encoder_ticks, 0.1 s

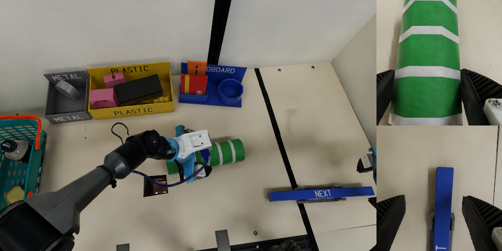R joints -57 89 -58 -7 52 40, 155 -567 80, 2 -23 -97, -100 5 -3, 67. L joints -42 119 -80 -50 37 82, 306 -124 39, 4 -63 -77, -100 -6 0, 68. Camera 114 -36 706, 41 -7 -91, -13 -99 2
1404,3060,1383,1967,2645,2504,67,1571,3402,1143,1483,2470,2977,68

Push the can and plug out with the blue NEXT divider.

1375,3087,1394,1949,2616,2509,66,1571,3405,1145,1493,2469,2972,27
